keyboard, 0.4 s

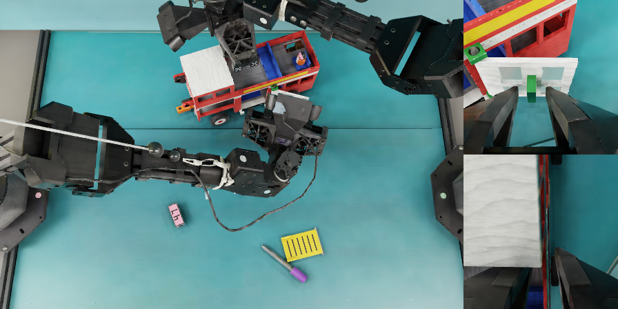R -1 705 420, 5 100 -3, -32 4 95, 15. L 106 752 326, 23 48 84, 96 0 -27, 21. Camera 809, -1 96 29, 100 1 0

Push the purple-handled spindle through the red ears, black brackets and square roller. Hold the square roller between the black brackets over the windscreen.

L> a4 r14 s12 l1
